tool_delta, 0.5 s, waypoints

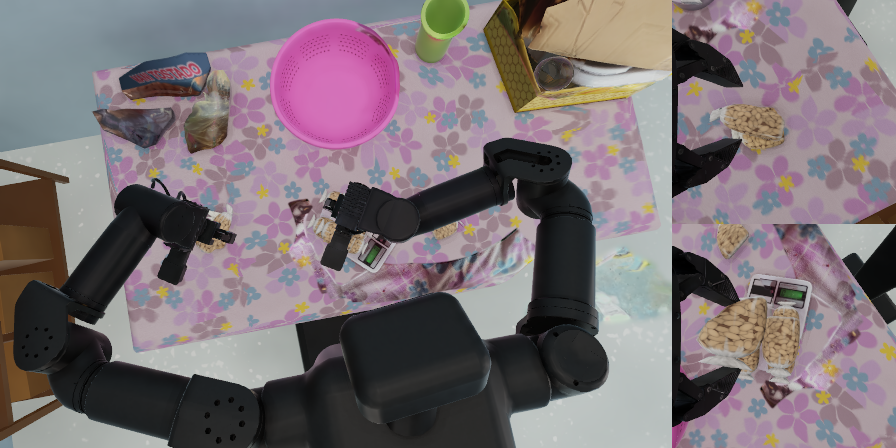R 42 1036 87, 3 100 5, -93 1 37, 84. L -308 1076 47, 0 100 -1, -93 0 38, 74. Camera 1175, 0 100 6, 100 0 0

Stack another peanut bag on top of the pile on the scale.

R509514500500500502460 L504513500499500507501
